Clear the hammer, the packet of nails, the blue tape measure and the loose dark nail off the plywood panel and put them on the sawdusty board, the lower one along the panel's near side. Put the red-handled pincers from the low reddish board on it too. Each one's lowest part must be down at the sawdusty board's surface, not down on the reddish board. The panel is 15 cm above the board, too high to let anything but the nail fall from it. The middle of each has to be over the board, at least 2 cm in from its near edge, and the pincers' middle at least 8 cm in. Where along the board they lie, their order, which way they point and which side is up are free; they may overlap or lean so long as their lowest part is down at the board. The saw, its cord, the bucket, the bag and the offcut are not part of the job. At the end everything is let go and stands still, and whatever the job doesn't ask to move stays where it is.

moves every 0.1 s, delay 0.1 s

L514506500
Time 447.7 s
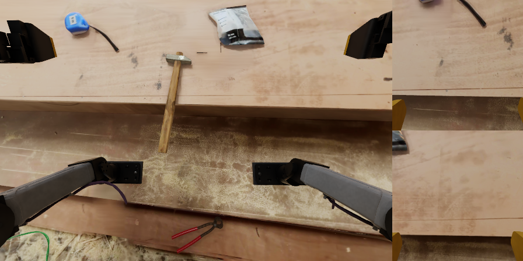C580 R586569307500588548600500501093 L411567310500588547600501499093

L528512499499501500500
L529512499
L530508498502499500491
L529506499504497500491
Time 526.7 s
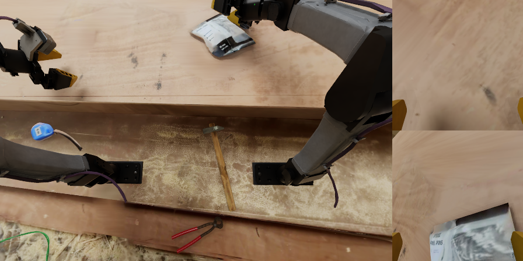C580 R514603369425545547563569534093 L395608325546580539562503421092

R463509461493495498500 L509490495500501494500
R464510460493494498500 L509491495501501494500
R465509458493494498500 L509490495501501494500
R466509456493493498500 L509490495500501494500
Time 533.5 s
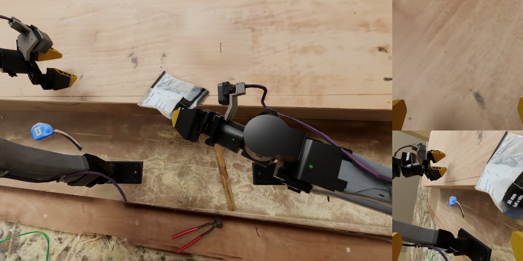C580 R490584274419528551541590517093 L397605324551577539561500421092

R512506505498536522500
R508514511498536523500
R504523515497536523500
R500524520497534523500
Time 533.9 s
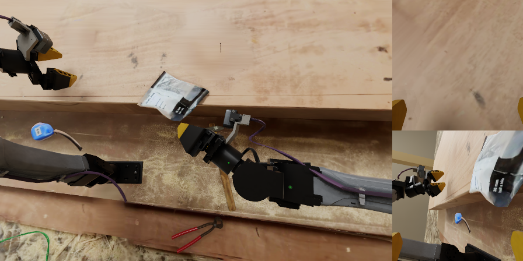C580 R491594270431521569534594505093 L397605324551577539561500421092

R499518520498530524500
R499510520499526523500
R500502517499521521500
R500502514499518517500
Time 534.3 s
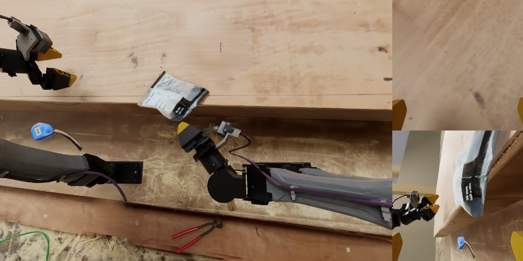C580 R489603274445515582522597497093 L397605324551577539561500421092

R499502512500515514500
R498505510500513511500
R496503510500511510500
R495500509500510510500
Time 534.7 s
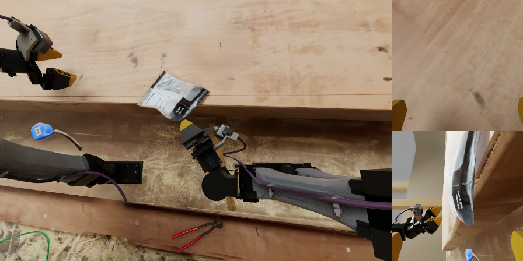C580 R489607275451512586515599495093 L397605324551577539561500421092

R494500508500509509500
R495502508500509508500
R495503508500509507500
R496503507501508506500
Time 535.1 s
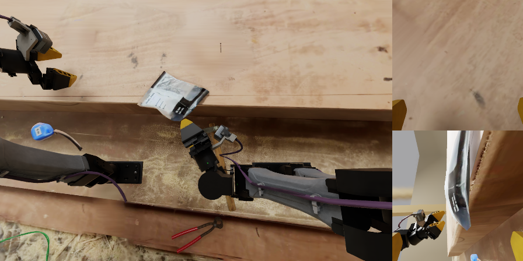C580 R489608276454511588510599493093 L397605324551577539561500421092

R496500506501507505500
R497499506501506504500
R497497506501506504500
R498498506501505503500
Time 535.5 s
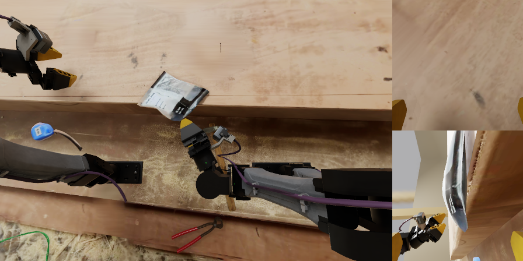C580 R488609277456510589508599493093 L397605324551577539561500421092

R498499506501505503500
R498499505501505503500
R498499505501505502500
R498500506501505502500
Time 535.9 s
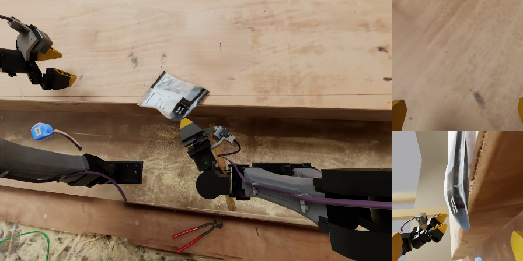C580 R488608277456509589507600493093 L397605324551577539561500421092

R498500505501505502500
R498500505501505502500
R498500505501505502500
R498500505501505502500
R498500505501505502500
R498500505501504501500
R500500504501503501500
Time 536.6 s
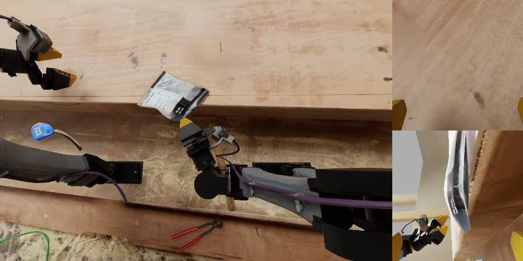C580 R488608277458508590506600494093 L397605324551577539561500421092

R501499503
R501500503
R500501503
R500501502
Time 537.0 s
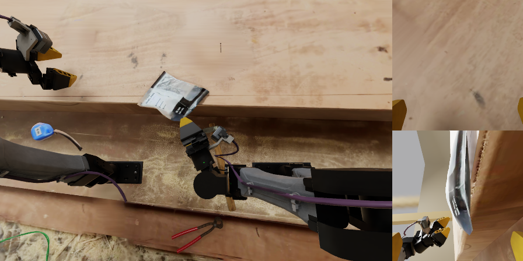C580 R488608277459507591504600494093 L397605324551577539561500421092

R500501502
R500501502
R500501502
R500501502
R500501502
R500501502
R497502514
R494503527
R490504533
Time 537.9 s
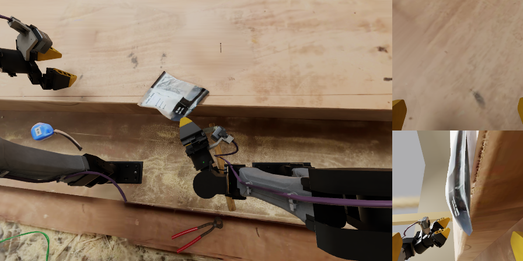C580 R488608280461507592504600494093 L397605324551577539561500421092

R486503533
R481502527500495500500
R479502526500494500500
R484502516500494499500
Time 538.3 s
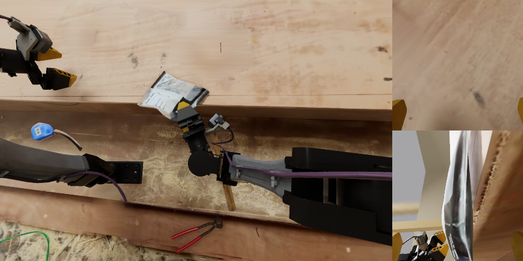C580 R485610290464507593504600494093 L397605324551577539561500421092

R489501507500494499500
R492500500500494499460
R494500500500495499460
R495500500500496500460
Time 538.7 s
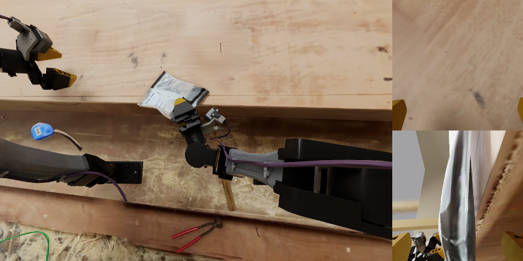C580 R483610293462508592505600494054 L397605324551577539561500421092

R496500500500497500460
R496499501500497500460
R496500501500497500470
R496500501500497499470
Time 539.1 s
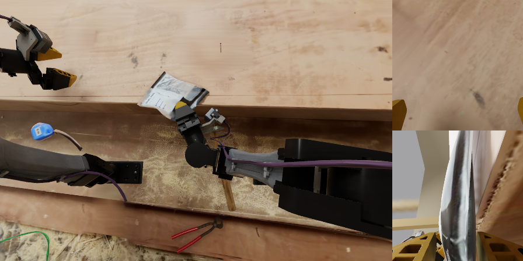C580 R483610293462508592505600494031 L397605324551577539561500421092

R496500501500497499470
R496490499500497500490
R496480497500497500490
R496470496500497500490
R497461495
R497455494500497502490
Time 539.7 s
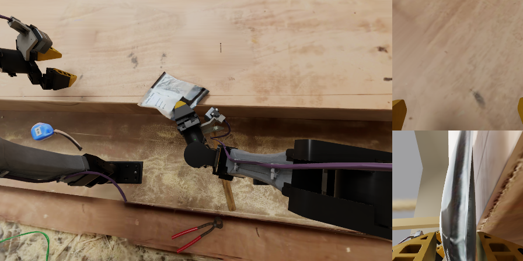C580 R483607293462510592508599493030 L397605324551577539561500421092

R496453493501497503471
R494457494501497506471
R493459495502498510471
R494463497502498511490
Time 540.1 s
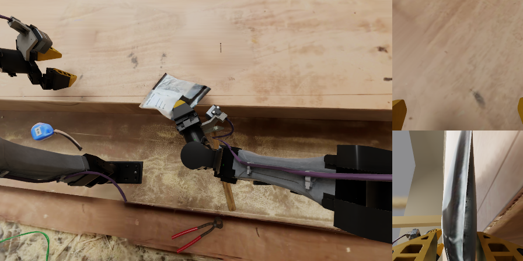C580 R484605292462514591516598491030 L397605324551577539561500421092

R494464497502498512490
R494462498502498514490
R494462498502498514490
R494462497502498514490
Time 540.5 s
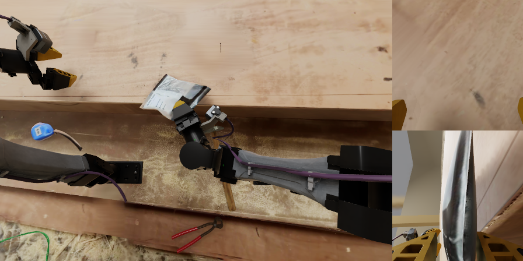C580 R484605292462515591518598491030 L397605324551577539561500421092

R494462498503498514490
R494462498503499514490
R498462483501494513490
R502462469499489511490
R503463469499489511490
R508469465497488510490
R510478464496488508490
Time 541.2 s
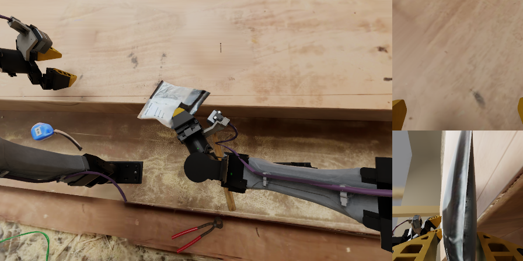C580 R484600283453516587518598492030 L397605324551577539561500421092

R513484460495486506490
R509489458493483505490
R505494458492482505490
R503493470493486506490
